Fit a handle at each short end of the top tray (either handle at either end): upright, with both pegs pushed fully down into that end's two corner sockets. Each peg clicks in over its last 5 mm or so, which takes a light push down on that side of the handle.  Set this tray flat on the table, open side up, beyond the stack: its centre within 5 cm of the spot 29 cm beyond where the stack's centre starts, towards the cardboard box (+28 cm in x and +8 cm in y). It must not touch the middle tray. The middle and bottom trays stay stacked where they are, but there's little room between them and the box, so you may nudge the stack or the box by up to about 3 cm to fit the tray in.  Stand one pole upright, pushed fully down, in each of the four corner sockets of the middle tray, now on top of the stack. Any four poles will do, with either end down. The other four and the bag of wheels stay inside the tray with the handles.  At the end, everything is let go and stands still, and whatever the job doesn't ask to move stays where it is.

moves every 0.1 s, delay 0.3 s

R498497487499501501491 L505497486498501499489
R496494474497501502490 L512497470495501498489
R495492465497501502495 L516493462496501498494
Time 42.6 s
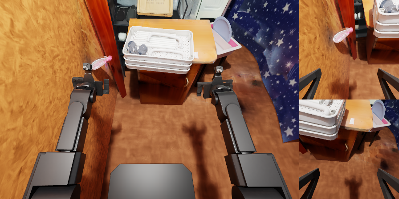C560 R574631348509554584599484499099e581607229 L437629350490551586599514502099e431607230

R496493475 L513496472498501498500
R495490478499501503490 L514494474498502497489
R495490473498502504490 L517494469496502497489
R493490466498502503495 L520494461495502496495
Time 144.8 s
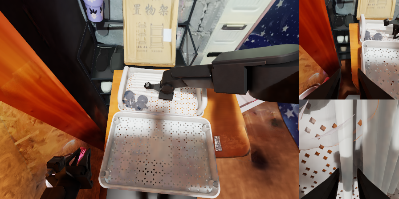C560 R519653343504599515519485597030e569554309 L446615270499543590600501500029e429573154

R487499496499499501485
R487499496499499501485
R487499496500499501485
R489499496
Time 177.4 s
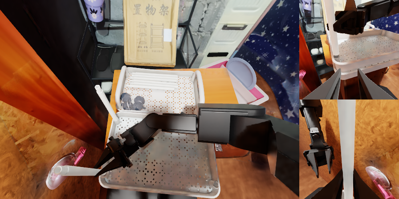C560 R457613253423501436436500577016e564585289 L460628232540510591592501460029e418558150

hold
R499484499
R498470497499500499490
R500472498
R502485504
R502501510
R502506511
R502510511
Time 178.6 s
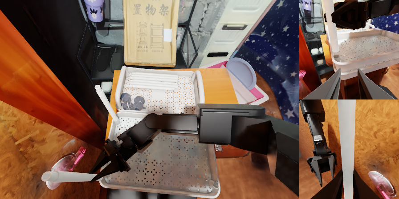C560 R457608250424500435435502576016e564585289 L460628232540510591592501460029e418558150

R501508504
R500507502
R500505501
hold
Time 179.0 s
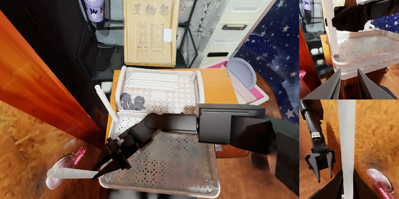C560 R457610251423501436436501577016e564585289 L460628232540510591592501460029e418558150

hold
hold
hold
hold
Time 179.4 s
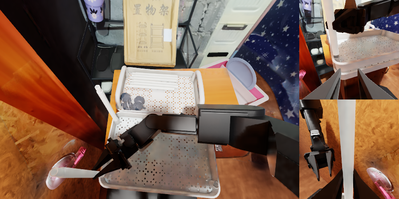C560 R457612252423501436436501577016e564585289 L460628232540510591592501460029e418558150

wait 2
R500502501
R500504501
R500506501
R500506501
R500506500
R500504500
hold
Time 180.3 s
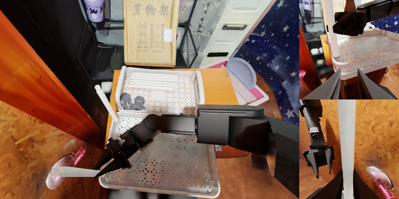C560 R457614252423501436436501577016e564585288 L460628232540510591592501460029e418558150

hold
hold
hold
hold
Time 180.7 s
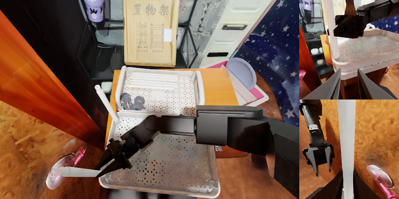C560 R457616252423501436436501577016e563586288 L460628232540510591592501460029e418558150

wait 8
R500503500
R500507501
R500509500
R500506500
R500505500
R500506500
R500508500
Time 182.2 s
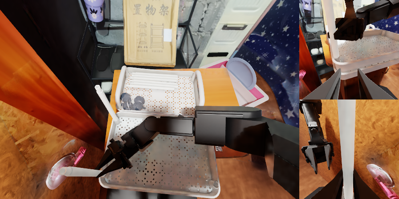C560 R457618252423501436436501577016e562586288 L460628232540510591592501460029e418558150

R501508500
R501505500
R500502500
hold
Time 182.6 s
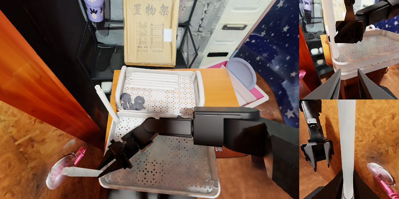C560 R457621252423501436436501577016e561586287 L460628232540510591592501460029e418558150

hold
hold
hold
R501500499500500500517
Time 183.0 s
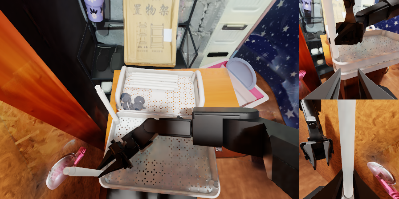C560 R457621252423501436436501577016e561587287 L460628232540510591592501460029e418558150

R501499499500500500517
R500499499500500500515
hold
hold
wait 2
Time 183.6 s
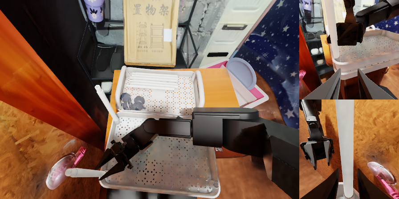C560 R457621252423501436436501577031e561587287 L460628232540510591592501460029e418558150

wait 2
R512499510
R523499520
R531501528
R527504528503502497500
R525499528504504494500
R524490527504504492500
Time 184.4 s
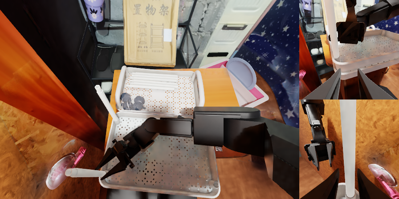C560 R460620253424498435435501576031e563586288 L460628232540510591592501460029e418558150

R530485533505505491500
R530484539507507490500
R529481535507507490500
R525481530506506491500
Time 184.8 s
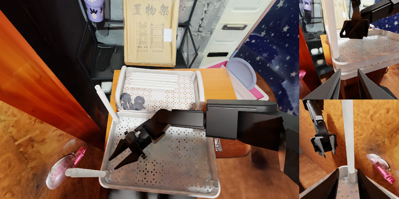C560 R470620263422510438438506578031e573579291 L460628232540510591592501460029e418558150

R525481530506506491500
R526481532506507490500
R526481531506507490500
R527482532507506490500
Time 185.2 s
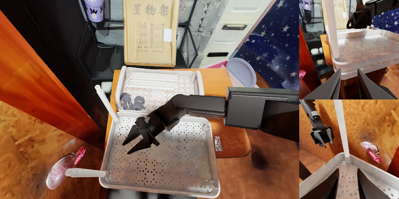C560 R479617271421525444444510583031e584572294 L460628232540510591592501460029e418558150

R527482531507506489500
R525483529506506490500
R527486529506506490500
R528489529506506488500
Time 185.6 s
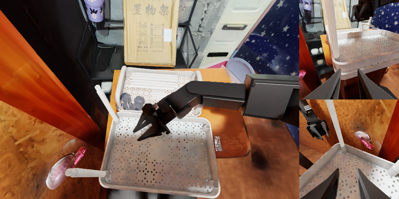C560 R487612282422541453453512587031e593562296 L460628232540510591592501460029e418558150

R526489528506506489500
R525492530506506489496
R526497530506507488500
R523497529505506490500
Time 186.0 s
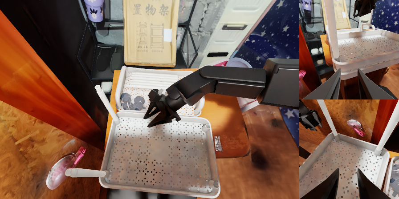C560 R496608292427557462462512592031e599552297 L460628232540510591592501460029e418558150

R524500531505507490500e507476503
R525506536506508487500
R525505534505507488500
R522507535506508489500
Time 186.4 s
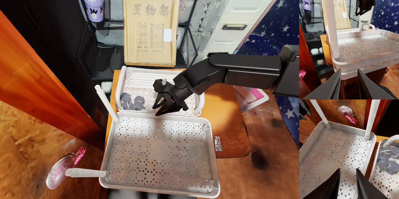C560 R503608301434569471469510595027e602544298 L460628232540510591592501460029e418558150

R523512536506508488500
R521511534505507489500
R519511536506507489500
R518511536506507488500
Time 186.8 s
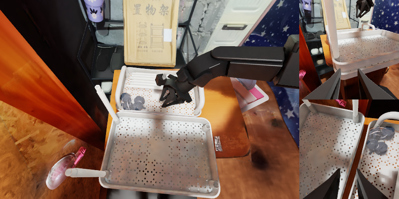C560 R510613312444581481478508597027e601540300 L460628232540510591592501460029e418558150

R514510533506506489500
R513510533506506489500
R516512535506506488500
R515510534506505489500
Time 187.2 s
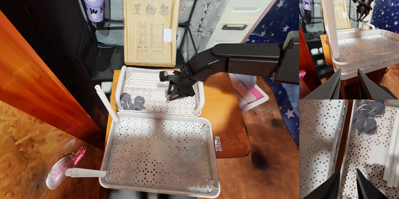C560 R519620325459591492490505599027e599538302 L460628232540510591592501460029e418558150

R515510535507506488500
R516510536507506488500
R515510533506505489500
R516510535506506489500
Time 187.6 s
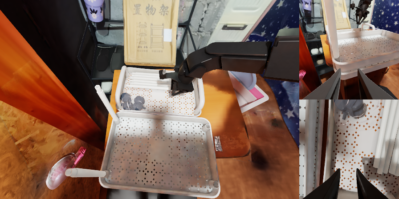C560 R525627335474597501498499600027e594539305 L460628232540510591592501460029e418558150

R517510536506507488500
R516510534506506489500
R510505522504503493500
R508508514502503496500
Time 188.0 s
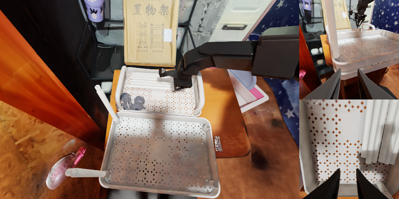C560 R531633347490599509505492600027e588540307 L460628232540510591592501460029e418558150

R506512510502502497500
R504515508501502498500
R502514504500501498500
R503509505
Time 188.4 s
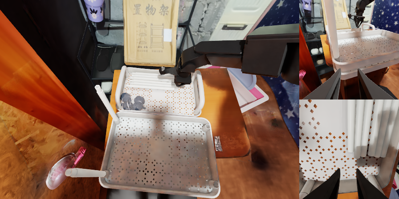C560 R534636353497599513507487599027e583541309 L460628232540510591592501460029e418558150

R503506505
R503506505501501499500
R502506504
R501506503501501499500
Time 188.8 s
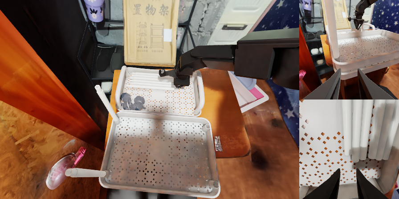C560 R535642354499599514508486599027e579544310 L460628232540510591592501460029e418558150

R501506504
R501503502
R501500502
R500498502
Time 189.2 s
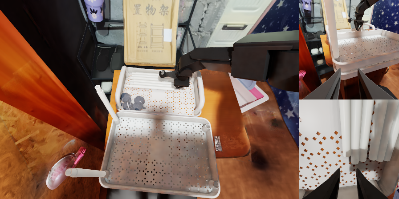C560 R535645355500599514509486599027e578545310 L460628232540510591592501460029e418558150

R500498502
R500498502
R500498502
R500498502
R499498502
R500498501
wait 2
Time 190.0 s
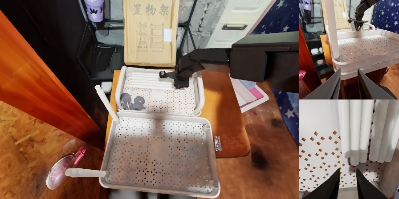C560 R536645355501599514509486599027e577546310 L460628232540510591592501460029e418558150

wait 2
R510506498
R519514496500500499500
R518520494
R515524495
R502515499
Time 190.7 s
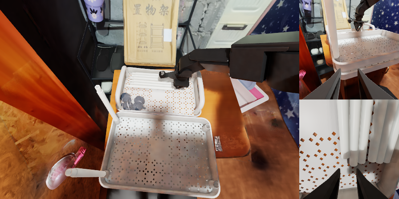C560 R535646356500599515507485599027e577546309 L460628232540510591592501460029e418558150

R490506501
R475500501
R473500500
R485501499
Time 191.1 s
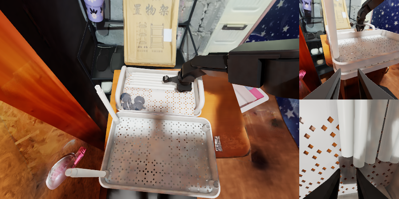C560 R540653355502599515509485598027e575550309 L460628232540510591592501460029e418558150

R496501498
R501501492
R500501487
R496501484
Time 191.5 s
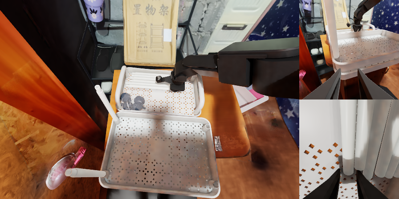C560 R532653355502599515507485599027e570551310 L460628232540510591592501460029e418558150

R502502486
R506501490
R505500490
R504500489
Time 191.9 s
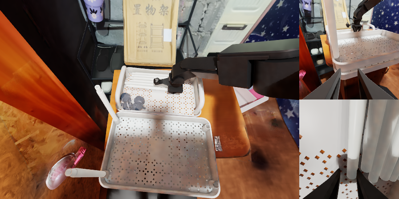C560 R530653352502599516506484599027e571551309 L460628232540510591592501460029e418558150

R504500491
R504500496
R505500502
R505500502
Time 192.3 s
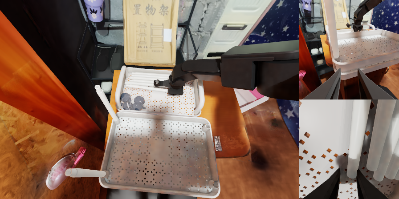C560 R530653349502599515506484599027e573551309 L460628232540510591592501460029e418558150

R504499503
R502499500
R502499500
R502499500
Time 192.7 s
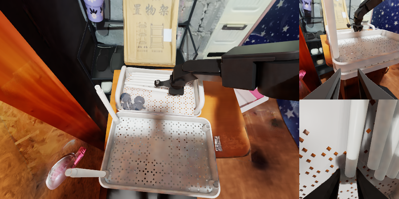C560 R531653350503599515506484599027e573551309 L460628232540510591592501460029e418558150

hold
R502500500
R503500500
R503500500
R503499500
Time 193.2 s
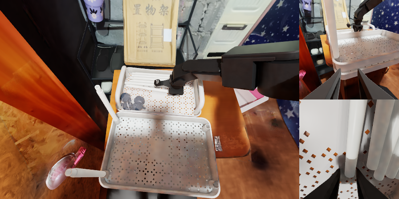C560 R530653350502599515507485599027e573551309 L460628232540510591592501460029e418558150

R503499500
R503499500
hold
hold
hold
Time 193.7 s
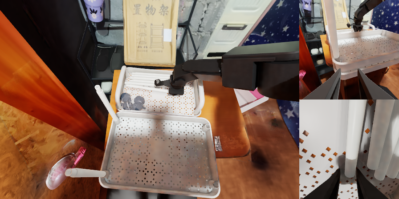C560 R531653350502599515508485599027e574551309 L460628232540510591592501460029e418558150

R489499501500504501500
R479498503500509501500
R468499504501505501500
R456498504
R453497503500497501500
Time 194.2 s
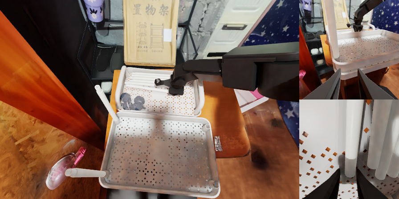C560 R531653350503599514517486598027e572552309 L460628232540510591592501460029e418558150

R460497503
R472497504
R478498503
R478498502
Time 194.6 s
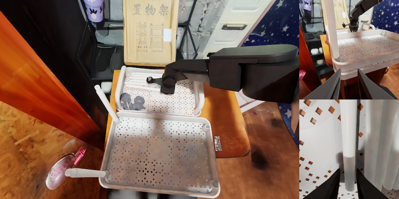C560 R519653352502599515517485597027e565554309 L460628232540510591592501460029e418558150

R477498501
R478498499
R481498499
R483498499
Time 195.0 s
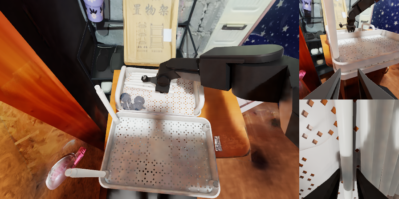C560 R513653354502599515518485597027e559555310 L460628232540510591592501460029e418558150

R483497499
R483498498
R484498498
R487500498
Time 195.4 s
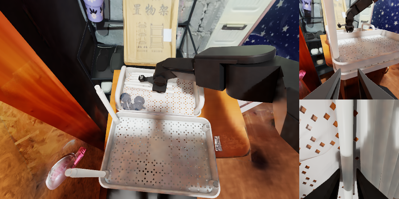C560 R511653354503599515518485597027e555555310 L460628232540510591592501460029e418558150

R488500498
R489500498
R489499498
R489499497500498501473
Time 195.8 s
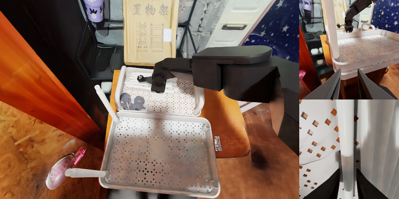C560 R510653354503599515518485597027e554555310 L460628232540510591592501460029e418558150

R489499497500498501473
R490499498501499500485
R490499498501499500485
R493499497500498500485
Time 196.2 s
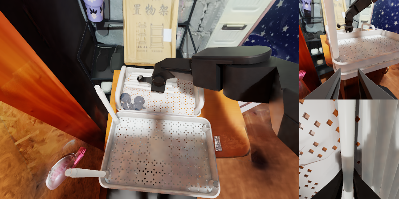C560 R510654354502599514517486598016e553555309 L460628232540510591592501460029e418558150

R498499498
hold
hold
hold
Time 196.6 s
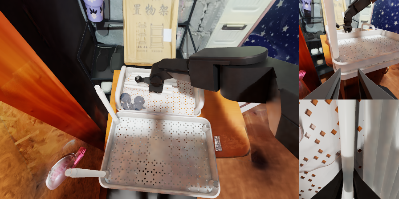C560 R507654353502599515517485597016e552556309 L460628232540510591592501460029e418558150

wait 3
R502499501
R502499501
R502499501
R501498501
hold
hold
R503491500
R506484500
R515470499500500503490
R528458502500501505490
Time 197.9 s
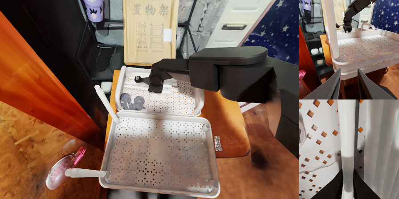C560 R506653352502599514516485598016e555555310 L460628232540510591592501460029e418558150

R523446498501500512490
R509441490501498518490
R502446475500496522490
R506452470500496522490
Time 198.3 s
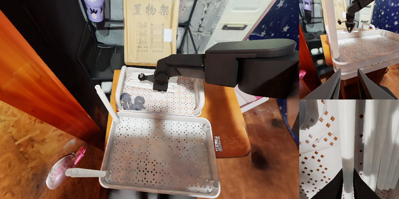C560 R514642351497599515516486598016e569549309 L460628232540510591592501460029e418558150

R515459466500496520490
R519462468500497520490
R517463467500497520490
R518465467500498519490
